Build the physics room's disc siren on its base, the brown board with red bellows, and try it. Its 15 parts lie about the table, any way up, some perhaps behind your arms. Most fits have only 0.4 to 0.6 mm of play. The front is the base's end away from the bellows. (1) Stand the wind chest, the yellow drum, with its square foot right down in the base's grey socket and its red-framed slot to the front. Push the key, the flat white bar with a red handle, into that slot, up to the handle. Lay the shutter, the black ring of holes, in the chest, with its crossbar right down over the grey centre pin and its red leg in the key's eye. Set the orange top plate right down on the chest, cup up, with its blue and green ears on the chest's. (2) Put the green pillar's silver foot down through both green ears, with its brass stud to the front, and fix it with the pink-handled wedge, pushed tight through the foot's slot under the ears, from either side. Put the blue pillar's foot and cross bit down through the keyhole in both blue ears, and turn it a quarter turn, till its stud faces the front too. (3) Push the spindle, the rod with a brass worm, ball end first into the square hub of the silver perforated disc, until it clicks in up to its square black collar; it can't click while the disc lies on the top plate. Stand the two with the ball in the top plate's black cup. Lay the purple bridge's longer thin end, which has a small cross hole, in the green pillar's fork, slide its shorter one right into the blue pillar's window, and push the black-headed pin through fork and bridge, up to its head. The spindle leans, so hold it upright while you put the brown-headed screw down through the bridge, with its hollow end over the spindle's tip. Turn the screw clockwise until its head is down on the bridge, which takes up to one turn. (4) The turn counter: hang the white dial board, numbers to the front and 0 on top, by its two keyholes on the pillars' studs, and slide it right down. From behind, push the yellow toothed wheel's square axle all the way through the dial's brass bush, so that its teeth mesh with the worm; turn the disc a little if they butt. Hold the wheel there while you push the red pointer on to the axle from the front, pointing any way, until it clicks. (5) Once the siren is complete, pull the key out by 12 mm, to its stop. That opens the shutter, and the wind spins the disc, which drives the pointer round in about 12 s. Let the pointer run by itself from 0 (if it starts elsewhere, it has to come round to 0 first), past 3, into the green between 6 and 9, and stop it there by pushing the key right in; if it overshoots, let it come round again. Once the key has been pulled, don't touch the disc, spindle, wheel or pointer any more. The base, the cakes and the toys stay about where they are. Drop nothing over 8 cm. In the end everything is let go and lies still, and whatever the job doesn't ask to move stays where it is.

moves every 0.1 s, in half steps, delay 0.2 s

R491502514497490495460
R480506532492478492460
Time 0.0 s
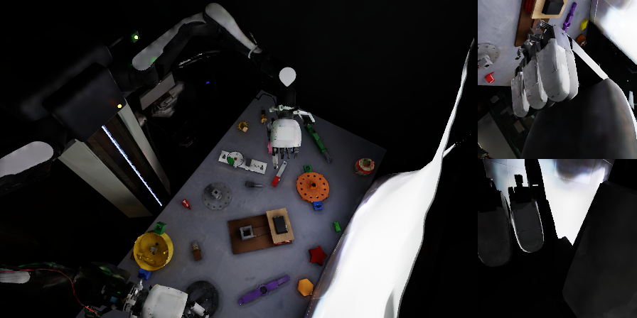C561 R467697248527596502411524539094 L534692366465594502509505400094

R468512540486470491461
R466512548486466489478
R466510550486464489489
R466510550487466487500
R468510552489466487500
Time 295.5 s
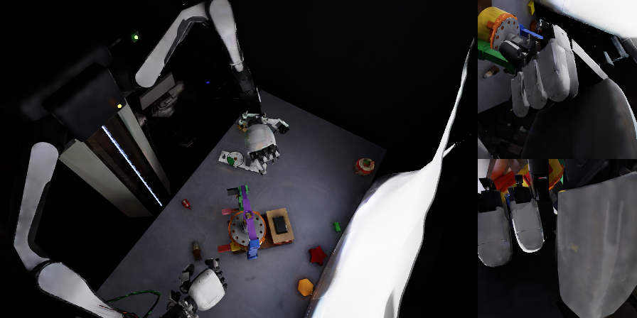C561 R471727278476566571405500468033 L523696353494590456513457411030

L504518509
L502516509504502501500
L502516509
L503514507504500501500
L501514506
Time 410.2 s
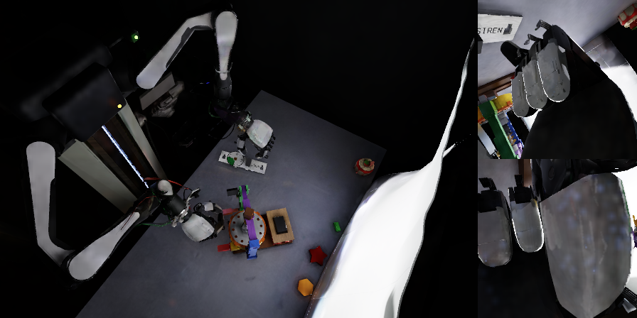C561 R487726321567553553469455584000 L514723381479586454596510474034

R517480506502498490500
R517480506502498492500
R517480506500498492500
R517480506500498492500
R517480506502498492500
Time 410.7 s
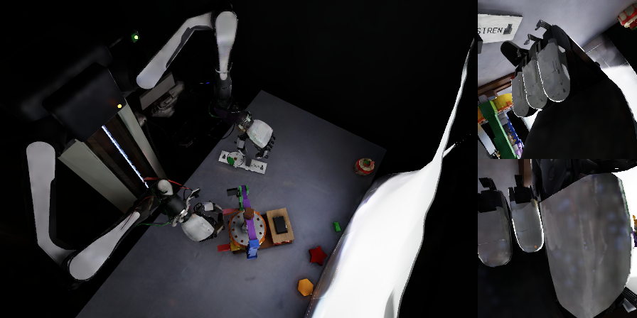C561 R487726321567553553469455584000 L514723381479586454596510474034

R517480506502498492500
R517480506500500490500
R517480506500500490500
R517480506502498492500
R517480506502498492500
R515482506500498492500
R515482506500498492500
R515482506500498492500
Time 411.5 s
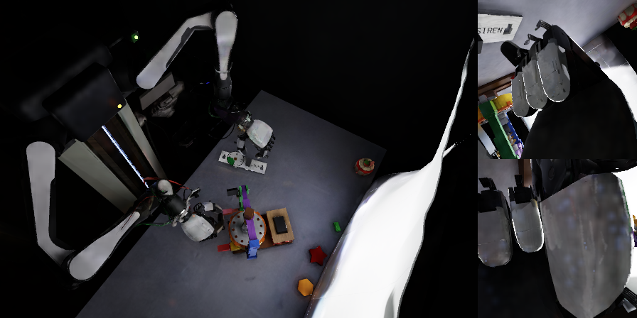C561 R487726321567553553469455584000 L514723381479586454596510474034

R500488502502498492500 L500500498
R482494500502498492500 L499502496
R459486482495496495500 L499500496
R441484464489494502500
R438500459490498510500
R432520439484496515500
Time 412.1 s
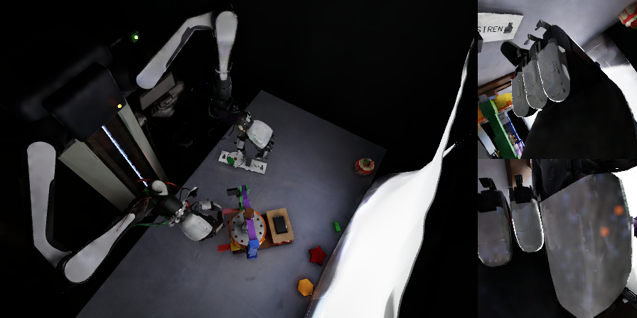C561 R486719321569546556460460582000 L514723380479586454596510474034

R434524431478490515500
R432524421476492515500
R435524417476494515500
R439522424478494515500
R445520434480496514500
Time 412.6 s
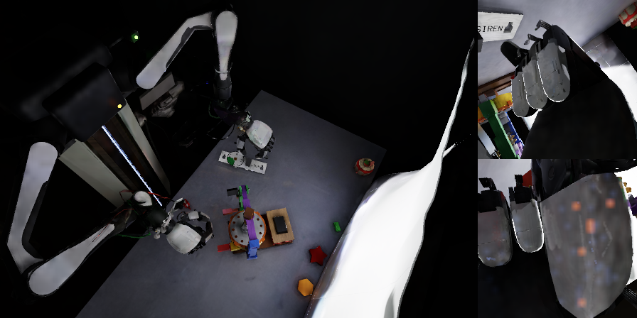C561 R475719308562556554453471584000 L514723380479586454596510474034

R451520444483498512500
R458520460489500512500
R463520467491500512500
R464518469491500512500
R466518468491502510500
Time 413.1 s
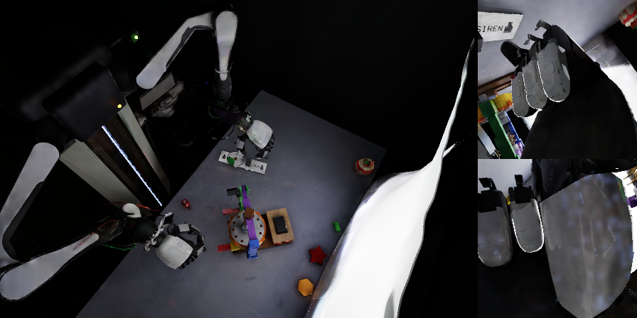C561 R470720300558563552449479583000 L514723380479586454596510474034

R468520470491502510500
R467520472493502511500
R469518474493502511500
R469518472493504511500
R471518475493504511500
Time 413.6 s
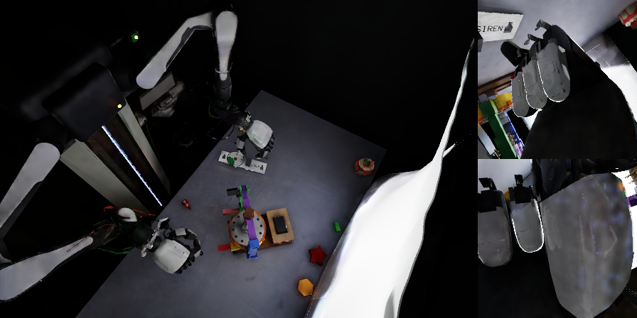C561 R467720296556566551446482582000 L514723380479586454596510474034

R472518481495504511500
R475518484496504509500
R478518489498504508500
R478518489498504510500
R478518487498504510500
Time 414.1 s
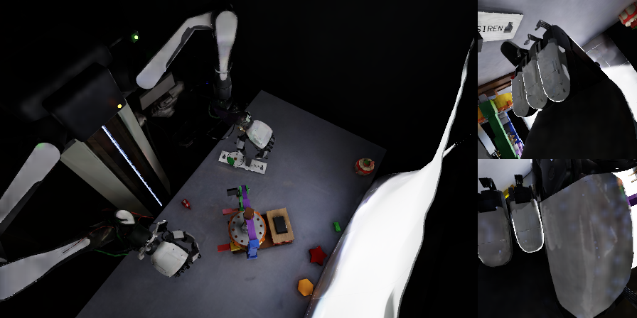C561 R466720295555567550446483582000 L514723380479586454596510474034

R478516487498506510500
R484512490497504505500
R491506496
R496504499
hold
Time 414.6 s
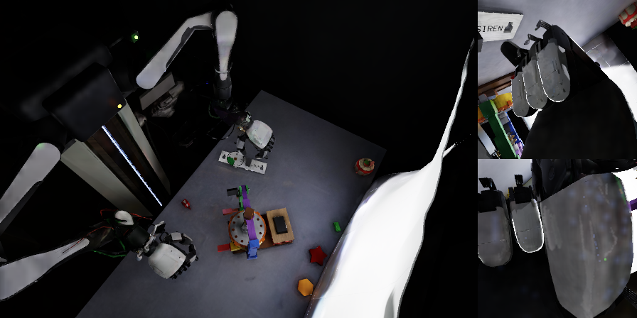C561 R464722293554569548448482584000 L514723380479586454596510474034

hold
L495514495
L492526488
L486534480
L486536478
L489530483
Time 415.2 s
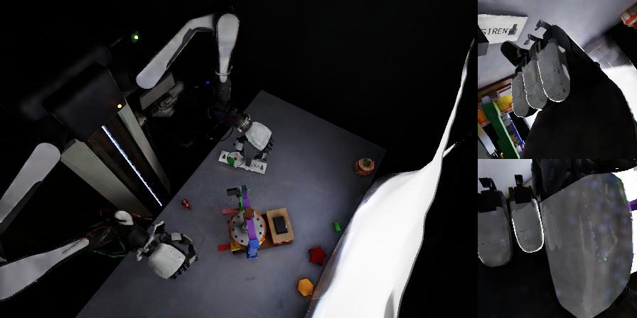C561 R464722293553570548448482584000 L513726379479587455596510473034

L492526488
L495520493
L499516496
L498510498
L500506500
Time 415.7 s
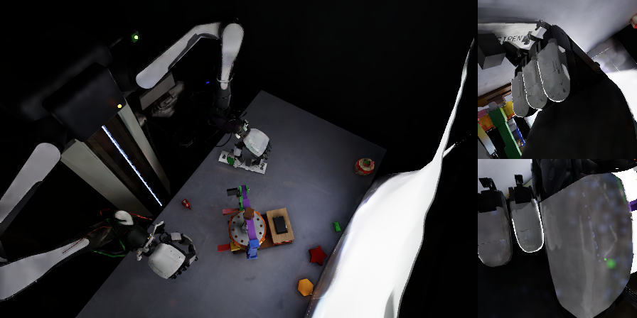C561 R464722293553570548448482584000 L511731376478586454596510473034

L500504500500498498464
L500504500500498500464
L500502500500500500478
L500502500500500500486
L500502500500500500486
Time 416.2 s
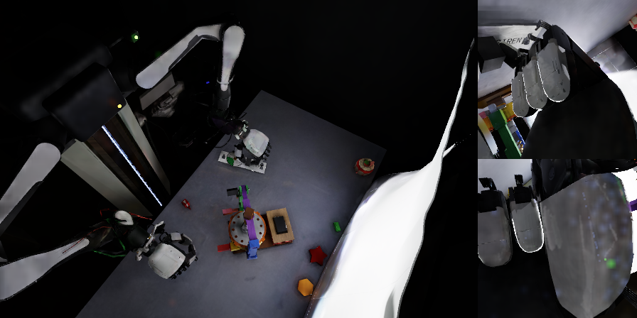C561 R464722293553570548448482584000 L512732376479586454596510474018

L500502500500500500486
L500488500
L500476500
L500462500
L506450501
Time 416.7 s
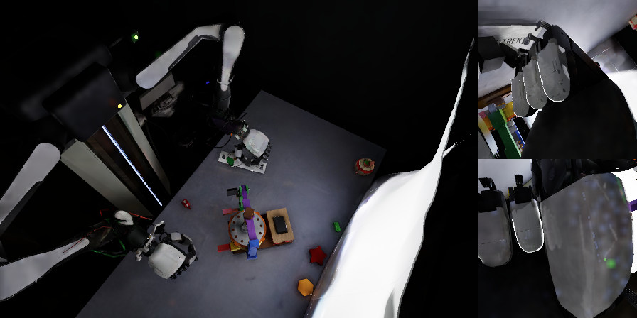C561 R464722293553570548448482584000 L511731376478586454596511474018

L510460502
L509476504
L507488504
L502494500
L502496500
